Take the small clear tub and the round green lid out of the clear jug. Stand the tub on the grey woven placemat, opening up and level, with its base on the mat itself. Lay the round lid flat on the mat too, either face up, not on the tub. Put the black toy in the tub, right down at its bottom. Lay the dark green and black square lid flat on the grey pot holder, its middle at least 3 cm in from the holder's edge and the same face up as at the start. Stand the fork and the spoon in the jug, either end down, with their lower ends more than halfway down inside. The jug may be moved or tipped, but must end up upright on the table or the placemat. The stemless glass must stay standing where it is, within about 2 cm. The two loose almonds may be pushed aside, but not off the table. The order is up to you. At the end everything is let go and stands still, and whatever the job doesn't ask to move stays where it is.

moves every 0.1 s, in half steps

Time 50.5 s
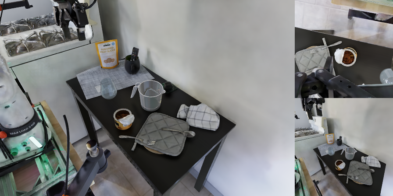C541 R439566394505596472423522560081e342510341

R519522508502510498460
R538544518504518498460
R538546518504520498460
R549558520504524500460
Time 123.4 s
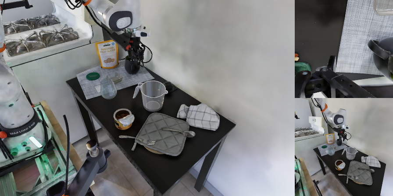C541 R480634479499599514439488578074e407509400

R563482468492500497500
R567482468492500497500
R570482466492500497500
R582482462489498495500
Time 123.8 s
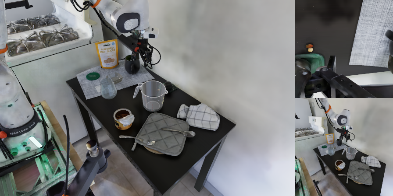C541 R492635475501599513439490579074e412512401

R565482468490498497500
R569482468490500497500
R573482469491500495500
R581480466491500495500
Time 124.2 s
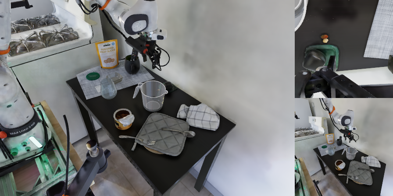C541 R503636471503599512439493579074e417515402

R588482461491498495500
R586482462489498495500
R567480470490500497500
R557478475490500497500
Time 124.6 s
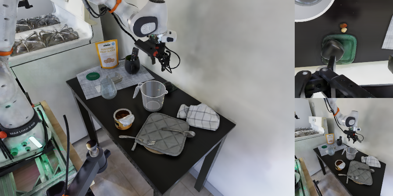C541 R515637466506599510439495579074e421519402

R546476480492500497500
R538474483492498497500
R534474482492500499500
R530474482492500499500
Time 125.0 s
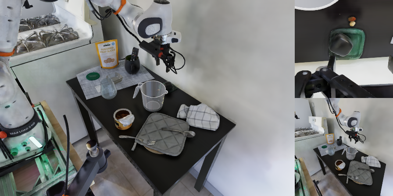C541 R520638465507599510439496579074e424521403

R526472483492500499500
R518472484492500499500
R516472484492500499500
R516470484492500499500
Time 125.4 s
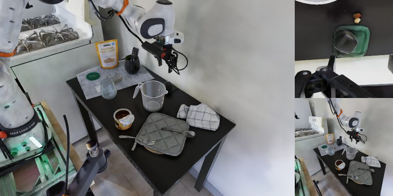C541 R523639464508599510439497579074e425522403

R514470484492498499500
R514470484492498499500
R514470484492500501500
R511470487492500501500
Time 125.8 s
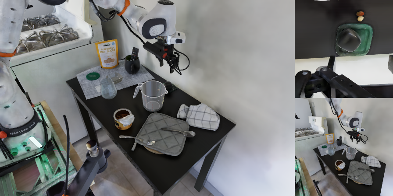C541 R525639464508599509439497579074e426523403

R509470487492500501500
R505470489492500499500
R503470490492500499500
R501470490492500499500
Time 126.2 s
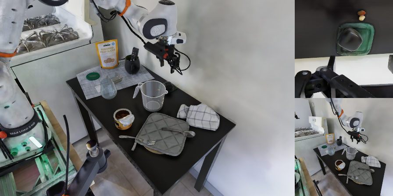C541 R526639463508599509439498579074e427524403

R501468490494500501500
R499470492
R497476492
R493484495
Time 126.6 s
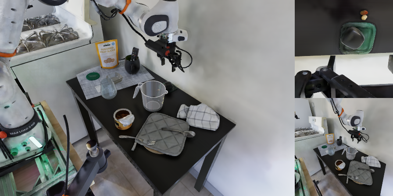C541 R527636462508599507438499578074e427523403

R492492497
R492498499
R494502499
R494504497
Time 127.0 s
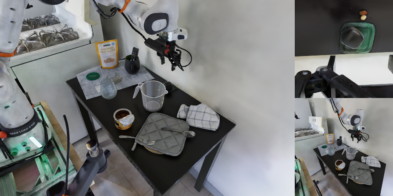C541 R526635462508600506438500579074e426523403

R496504496
R496502496
hold
hold
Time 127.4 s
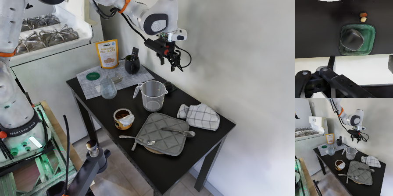C541 R526635462507600506439500579074e426523403

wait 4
R502502502
R502502502
R504502502
R504512504500510498500
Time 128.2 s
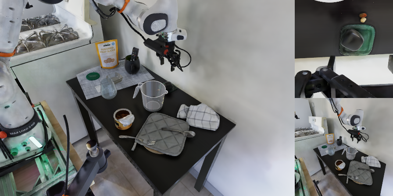C541 R525635462507600506439499579074e426522403

R505524505500522498500
R507540507500536498500
R509552509500544498500
R511562511498548500500
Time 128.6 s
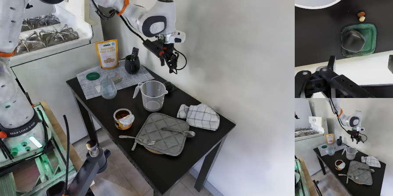C541 R525638462509599505453500588074e425523405

R514566512500552500500
R518566514500552500500
R520566518500554500500
R522562520502552500500
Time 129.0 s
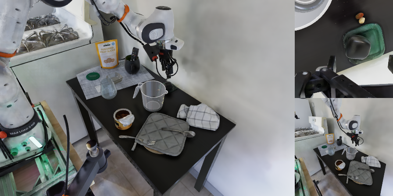C541 R525647462510600501477501597074e426527409

R523560521502552500500
R525564521502538500500
R524568519502524500500
R524570519504512500500
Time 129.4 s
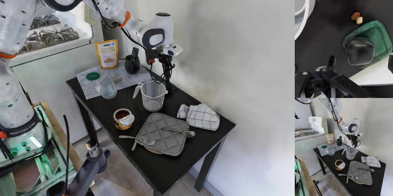C541 R526654463511599499494502600074e428532412

R524568517504506502500
R522556516
R522548516
R522542514
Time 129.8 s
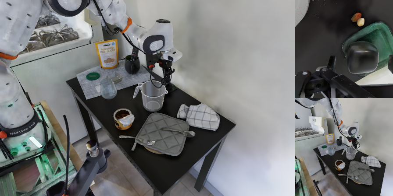C541 R526661463511599498495502600074e430536414

R522538514
R520536512
R520536514
R518532514
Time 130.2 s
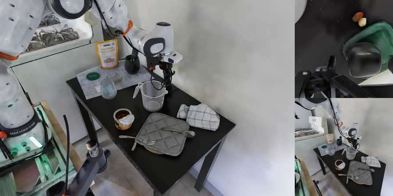C541 R527664463511599498495502600074e431538415

R518532514
R516532514
R516526514504502502500
R514522514504502502500
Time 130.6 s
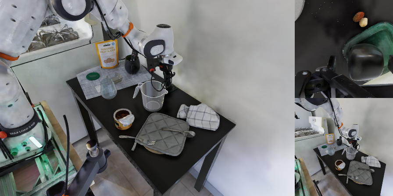C541 R528666463511599498495503600074e431540416

R514518514504502502500
R514516512504504502500
R514516512504504504500
R512516513504502504500
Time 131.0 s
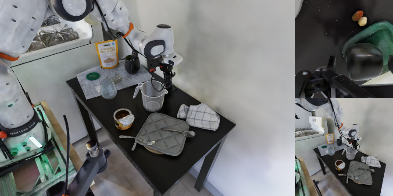C541 R528667463511599498496502600074e432541416

R511516511
R507512507
R503506506
hold
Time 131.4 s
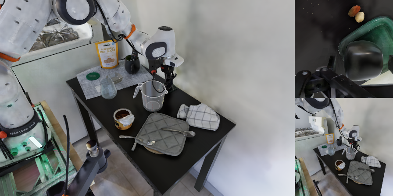C541 R530669465511599500497501600074e433543416

R494496501
R494494499
R494496497
R494496497
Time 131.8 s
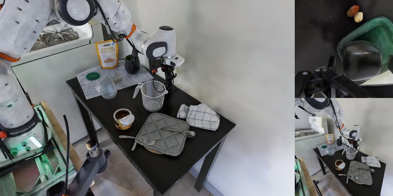C541 R530669465510599500497500600074e434544416

R496498496
R496496496
R496496496
R496496498
R496496498
R496496498500502500460
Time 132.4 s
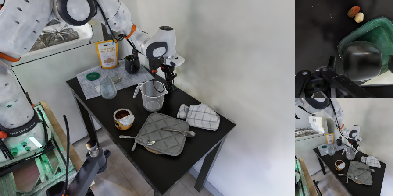C541 R530669465510600500496501600073e434544416

R496496498500502500460
R496498496500502500460
R496500496500502500460
R496500496500502500460
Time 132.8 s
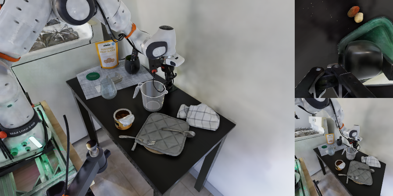C541 R530668465510600500496500600051e433543416

R496500498500500500460
R498500498500500498460
R500500500500500498460
hold
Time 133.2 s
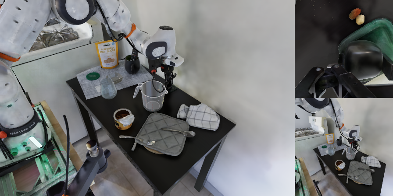C541 R529668464509600500497501600051e433543416

hold
R502500504
R502500504
R502500504
R504500502
hold
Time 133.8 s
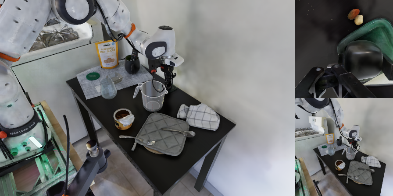C541 R529668465510600500496500600051e433543416

hold
hold
hold
R500470498
R500438498
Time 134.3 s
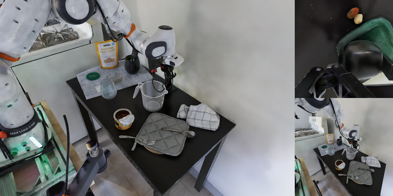C541 R529667465511599501496500600051e433542416

R492402499
R481378496
R447376498496502504490
R418382504495504505490
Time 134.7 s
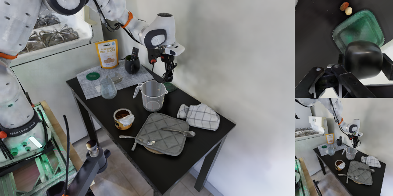C541 R528652468512599502497498600051e428533413

R396418506495504505490
R384448508495506505490
R384474506495506505490
R415488496494504503490
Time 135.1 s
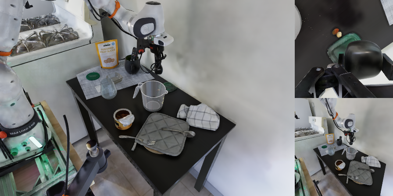C541 R513643472510599502500499600051e419523412

R423490497496504500490
R426490501
R416488506498504498490
R432488504
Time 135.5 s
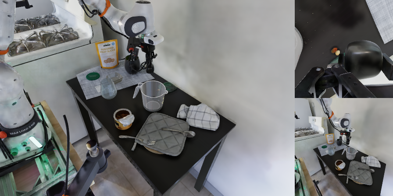C541 R501643473510600501502499600051e413518411

R428488508498504498490
R427486509
R419486512498506498490
R436488508
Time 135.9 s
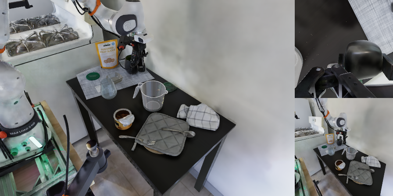C541 R491642476509600500503499600051e409515410

R434486508
R430486508498504496490
R421486511
R437488509
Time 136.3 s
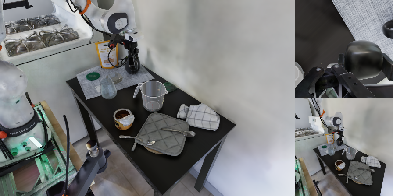C541 R480641478509600499506500600051e404512408

R435486512500504498490
R433486512
R425486515500506498490
R441488511
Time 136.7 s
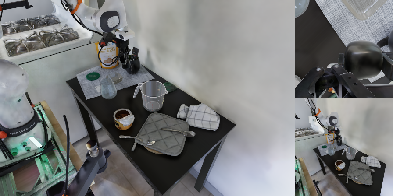C541 R468640481509600499508500600051e399509406

R435494514
R435498514500504498490
R441500513
R445506515
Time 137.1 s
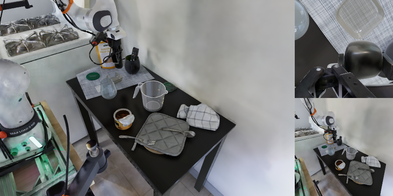C541 R457641484509600499510500600051e395508405

R453508514500502498490
R465510510
R471510509500502496490
R477510509
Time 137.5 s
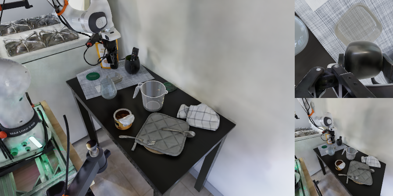C541 R451643485509600499511500599051e394507406

R481508508
R489504507
R493504509500502498490
R495506509
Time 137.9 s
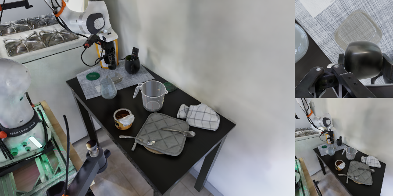C541 R447644485510600499512500599051e393507406

R495506509
R493508509
R493510511
R497508510
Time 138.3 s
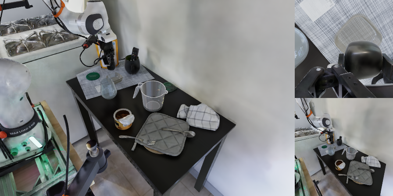C541 R445645486509600499512500599051e393507406

R501506510
R505504509
R507504509
R507504509
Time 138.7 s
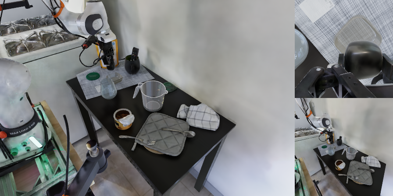C541 R445645486510600499512500599051e393507406

R505504507
R505504507
R505502507
R505500505
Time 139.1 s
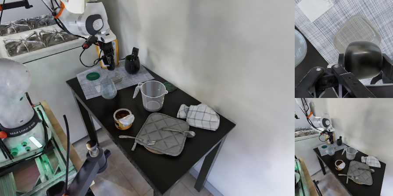C541 R445646487510599499512500599051e393508407

R504500504
hold
hold
hold
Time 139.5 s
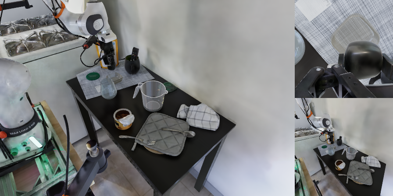C541 R446646487511599499512500599051e393509408

R500498496
R500498496
R500498496
R500498496
R500498496
R500498496
R500522498
R500548500498498500490
R498570502
R499582508500496500490
R501568512
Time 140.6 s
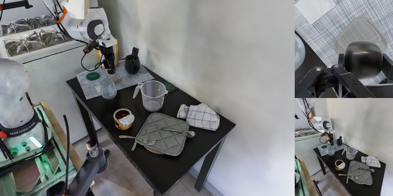C541 R445654486511599497511502599051e394511412

R504558514
R506548515
R504534516
R504532516
